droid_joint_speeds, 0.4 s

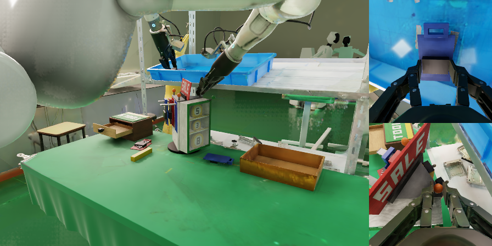R joints 118 -41 -90 77 -54 -50 32, 505 -53 248, 30 69 -65, 94 -35 6, 16. L joints -139 76 98 -40 95 70 -27, 704 215 318, 58 3 -82, -82 -2 -58, 47. Camera -435 -534 422, 82 49 -28, 51 -86 0

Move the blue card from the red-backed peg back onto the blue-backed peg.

[0.00, 0.00, 0.00, 0.00, 0.00, 0.00, 0.00, 0.84, 0.00, -0.01, 0.00, -0.02, 0.00, 0.00, -0.01, 0.38]
